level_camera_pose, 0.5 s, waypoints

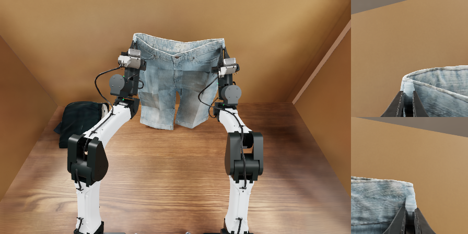R 177 347 623, -7 -74 67, 98 -16 -7, 9. L -164 321 633, 12 -65 75, 97 24 5, 9. Camera 838, -2 77 64, 100 3 0
R544587406493426567598484493009 L459580408512435575597524505009

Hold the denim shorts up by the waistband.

R542585408484423562596474493000 L458577410511429570598519504000
